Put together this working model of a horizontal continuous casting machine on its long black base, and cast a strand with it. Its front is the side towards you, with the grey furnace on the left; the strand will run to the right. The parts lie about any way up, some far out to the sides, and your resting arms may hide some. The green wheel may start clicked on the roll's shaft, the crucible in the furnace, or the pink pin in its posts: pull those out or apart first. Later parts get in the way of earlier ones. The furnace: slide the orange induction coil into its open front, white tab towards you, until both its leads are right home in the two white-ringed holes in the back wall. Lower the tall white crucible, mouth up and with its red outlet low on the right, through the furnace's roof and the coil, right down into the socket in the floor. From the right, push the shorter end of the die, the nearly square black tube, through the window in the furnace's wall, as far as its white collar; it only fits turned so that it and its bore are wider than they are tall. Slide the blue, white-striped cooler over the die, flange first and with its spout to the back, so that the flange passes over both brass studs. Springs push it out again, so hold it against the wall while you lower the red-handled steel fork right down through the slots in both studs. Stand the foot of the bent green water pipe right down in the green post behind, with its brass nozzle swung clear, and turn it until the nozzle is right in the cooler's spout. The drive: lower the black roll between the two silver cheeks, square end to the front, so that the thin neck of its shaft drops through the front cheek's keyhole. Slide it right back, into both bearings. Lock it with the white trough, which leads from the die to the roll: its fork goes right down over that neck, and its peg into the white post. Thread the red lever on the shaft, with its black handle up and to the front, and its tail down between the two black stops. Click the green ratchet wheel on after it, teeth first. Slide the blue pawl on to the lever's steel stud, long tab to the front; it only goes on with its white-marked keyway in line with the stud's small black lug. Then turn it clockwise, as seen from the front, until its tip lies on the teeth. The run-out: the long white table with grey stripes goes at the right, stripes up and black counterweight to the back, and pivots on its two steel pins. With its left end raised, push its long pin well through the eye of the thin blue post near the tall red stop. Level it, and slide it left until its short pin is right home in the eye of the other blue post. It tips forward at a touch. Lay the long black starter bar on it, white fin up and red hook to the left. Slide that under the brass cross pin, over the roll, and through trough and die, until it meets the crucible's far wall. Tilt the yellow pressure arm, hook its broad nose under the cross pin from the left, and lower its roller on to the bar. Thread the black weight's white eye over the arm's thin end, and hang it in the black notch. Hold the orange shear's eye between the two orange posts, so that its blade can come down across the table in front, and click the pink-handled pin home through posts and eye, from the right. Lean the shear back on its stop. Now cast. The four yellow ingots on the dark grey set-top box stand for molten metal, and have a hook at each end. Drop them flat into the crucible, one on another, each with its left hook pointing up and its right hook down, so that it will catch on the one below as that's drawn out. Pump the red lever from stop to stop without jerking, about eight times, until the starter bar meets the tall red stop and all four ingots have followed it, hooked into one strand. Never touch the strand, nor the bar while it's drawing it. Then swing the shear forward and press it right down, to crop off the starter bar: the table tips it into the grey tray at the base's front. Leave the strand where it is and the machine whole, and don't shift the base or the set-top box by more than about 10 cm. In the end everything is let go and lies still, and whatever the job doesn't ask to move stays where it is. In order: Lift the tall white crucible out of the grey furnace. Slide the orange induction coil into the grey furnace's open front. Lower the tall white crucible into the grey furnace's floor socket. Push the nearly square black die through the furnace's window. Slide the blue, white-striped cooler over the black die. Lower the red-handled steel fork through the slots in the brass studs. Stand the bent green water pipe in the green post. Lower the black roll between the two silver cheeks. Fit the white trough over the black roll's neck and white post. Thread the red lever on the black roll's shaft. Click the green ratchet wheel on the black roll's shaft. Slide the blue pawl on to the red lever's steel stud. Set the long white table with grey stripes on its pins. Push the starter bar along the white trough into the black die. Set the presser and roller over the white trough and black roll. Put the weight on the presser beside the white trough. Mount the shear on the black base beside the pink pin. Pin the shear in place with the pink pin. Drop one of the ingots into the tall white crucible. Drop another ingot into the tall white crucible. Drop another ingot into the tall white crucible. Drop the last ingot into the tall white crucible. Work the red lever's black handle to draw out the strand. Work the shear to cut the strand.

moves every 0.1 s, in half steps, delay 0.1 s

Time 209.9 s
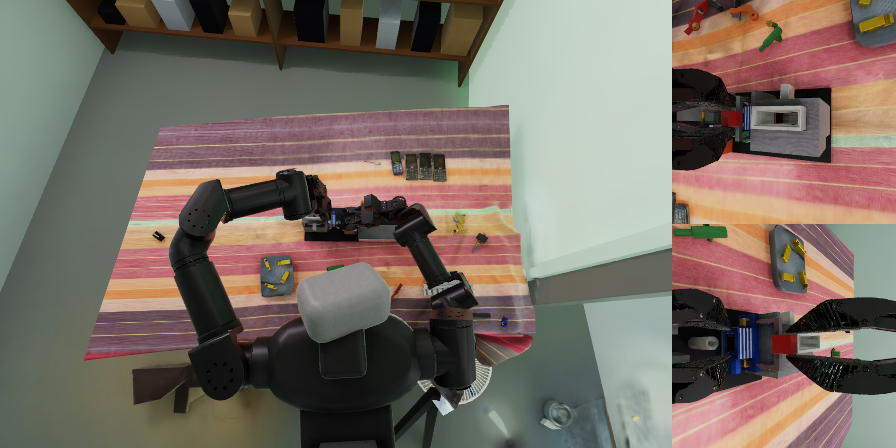C572 R493799348415553502502501600029e577748267 L489779348526596498503501600020e417675304

R487496500
R489496498
R489494498
R489494498
R489496498
R489496498
R489494498
R489494498
R489494498
R489494498
R489494498
R489494498
R489494498
R489494498
R489494498 L499506498
R489494498 L499514498
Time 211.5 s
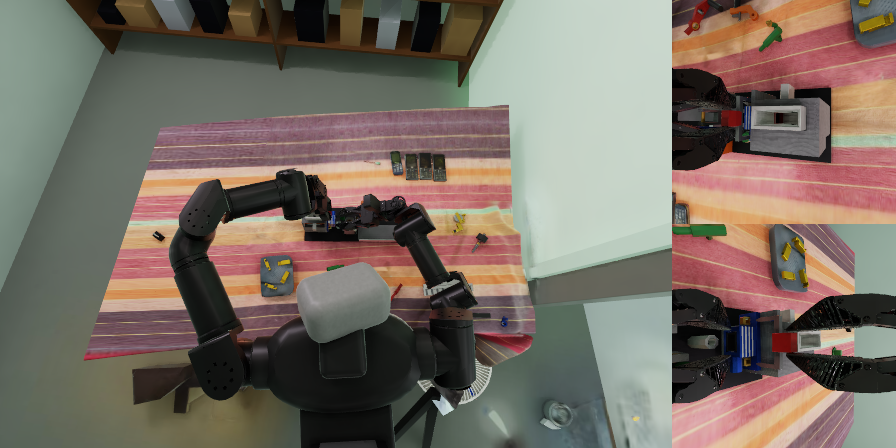C572 R493800348416554502503501600029e577748267 L489780348526596498503501600020e417675304

R489494498 L498518497
R489494498 L498516497501500502490
R489494498 L499512498
R489494498 L500512497
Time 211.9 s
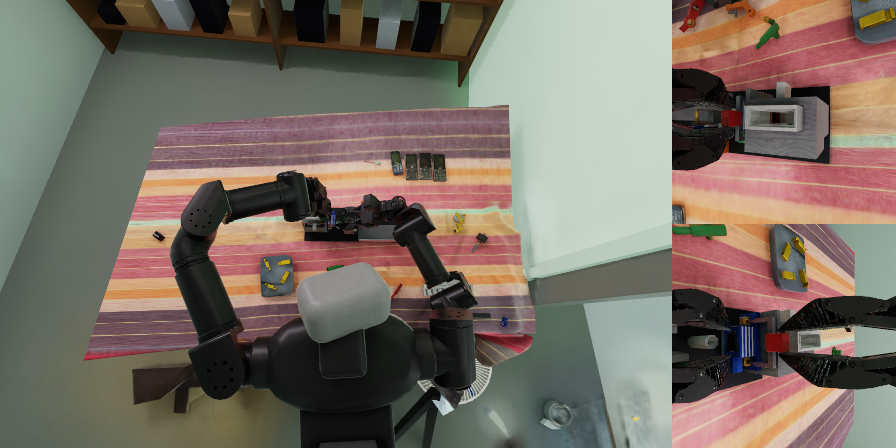C572 R493800348416554502503501600029e577748267 L489782348526597499503500600020e417677305

R489494498 L500512497
R489494498 L499512498
R489494498 L500510500
R489494498 L499510498
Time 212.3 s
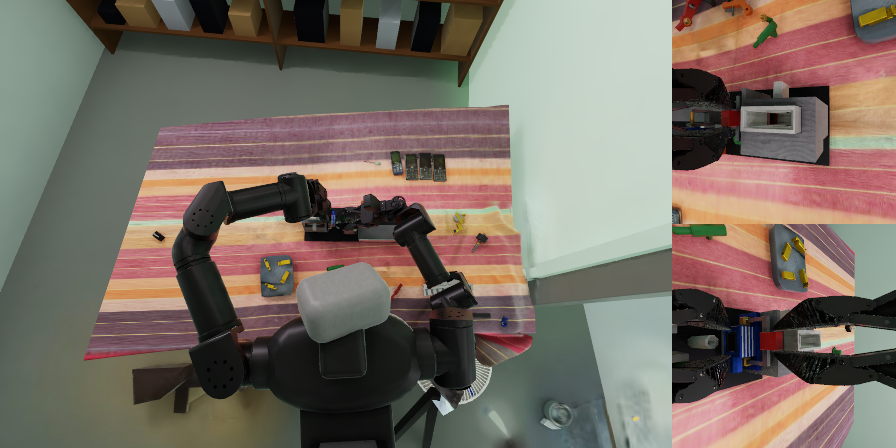C572 R493800348416554502503501600029e577748267 L489785348526597499503500600020e418678305

R489494498 L500510500
R489494498 L499510498
R489494498 L498510501
R489494498 L499506498
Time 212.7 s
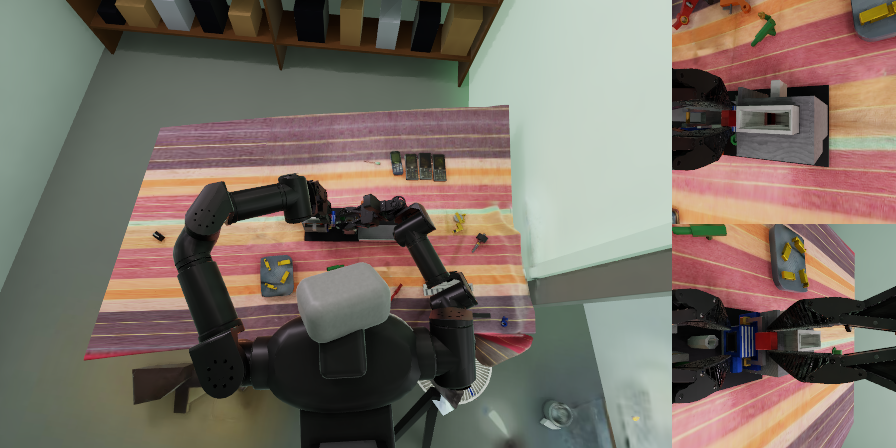C572 R493800348416554502503501600029e577748267 L489787348526597499503500600020e418679305

R489494498 L499506498
R489494498 L499508498
R489494498 L499510498
R489494498 L499512498
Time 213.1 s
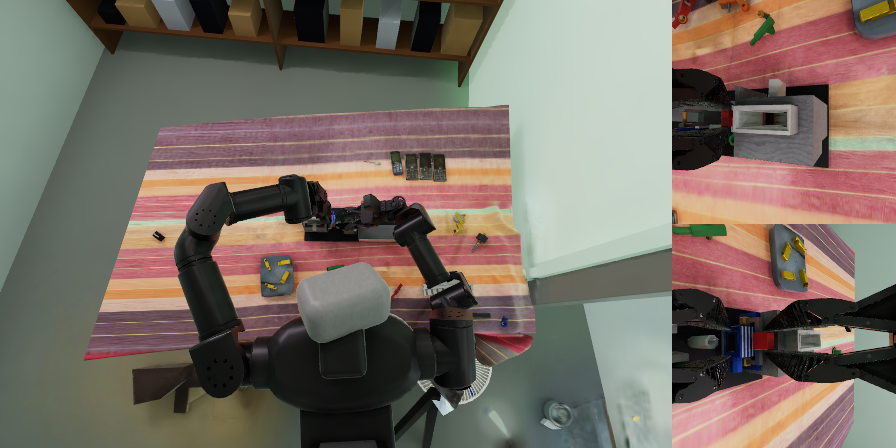C572 R493800348416554502503501600029e577748267 L489788348526597499503500600020e418680305

R489494498 L499508498
R489494498
R489494498 L499504498
R489494498 L499504498
R489494498
R489494498 L499502498
R489494498
R489494498 L499504498
R489494498 L499504498
R489494498 L499502498
R489494498 L499502498
R489494498 L499504498
R489494498 L499504498
R489494498 L499502498
R489494498 L499502498500500500516
R489494498 L499504498500500500516
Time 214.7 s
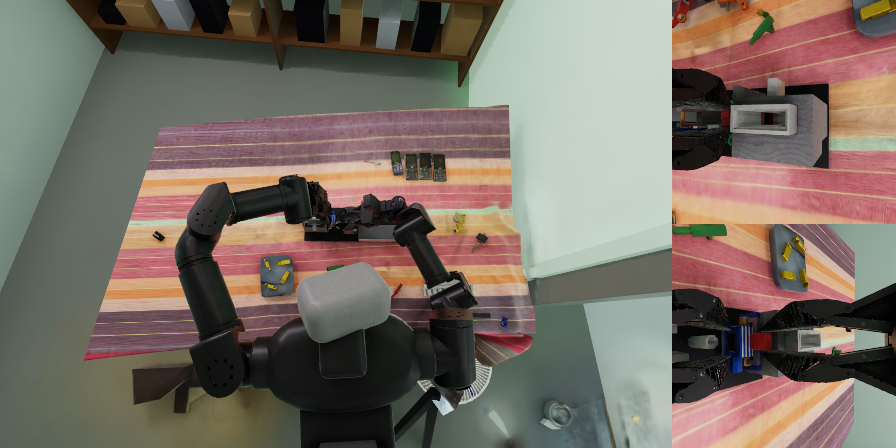C572 R493800348416554502503501600029e577748267 L489789348526597499503500600020e419681305

R489494498 L499502498500500500514
R489494498 L499500498500500500506
R489494498
R489494498
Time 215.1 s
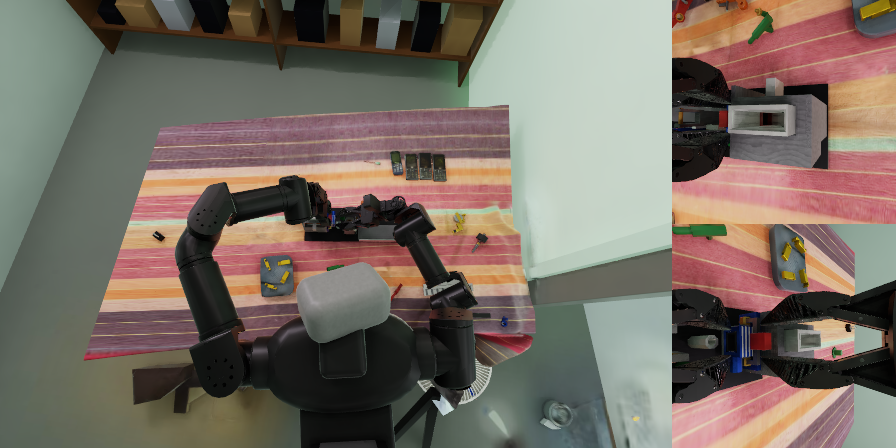C572 R493800348416554502503501600029e577748267 L489789347526597499503500600034e418681305

R489494498
R489494498
R494494499 L496486501
R502494499 L493476500
R506494498 L491468502
R509496498 L496468501
R514496499 L501468502
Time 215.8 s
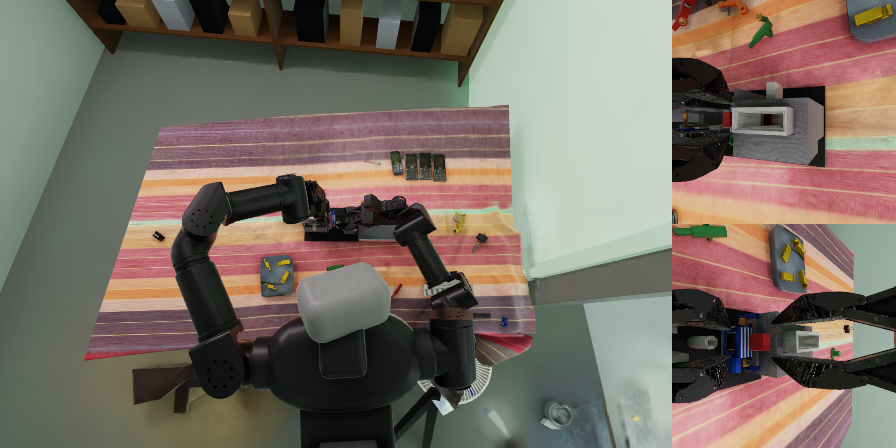C572 R493799348415553502502501600029e577748267 L488785347525597499503500600034e417678304

R514494499 L506468501500500497500
R516492501 L507466502501502494500
R514492499 L508466504
R516492501 L508466504504500495500
